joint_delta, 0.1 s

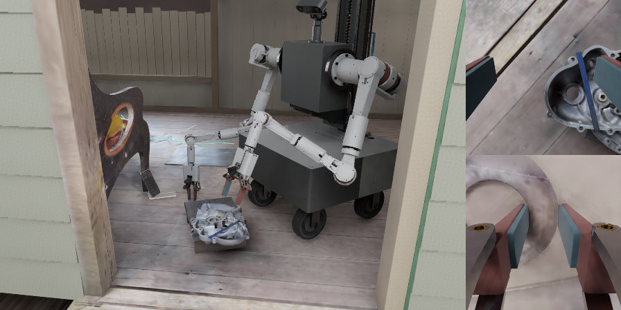R joints 109 -83 -74 -65 2 84 -59, 471 -441 15, 1 1 -100, 66 -75 0, 26. L joints -117 -77 143 -110 -9 103 -59, 621 241 329, 41 3 -91, 8 -100 0, 77. Torso joints 21. Base. Camera 1294 1423 1000, -47 -81 -34, -87 50 0

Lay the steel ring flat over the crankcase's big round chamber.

R497493500461495543516486 L500500500500500500500502 B500500500
